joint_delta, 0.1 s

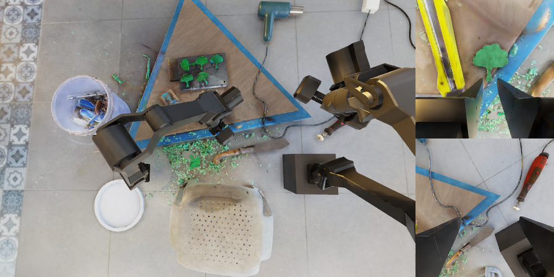R joints 19 69 56 -69 11 48, 210 -271 250, 20 -13 -97, -50 -87 1, 86. L joints -54 113 60 -38 0 -3, 186 56 77, -1 1 -100, -77 -64 0, 20. Camera 55 34 796, 10 5 -99, 0 -100 -5

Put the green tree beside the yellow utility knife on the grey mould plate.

L501509499508502499501
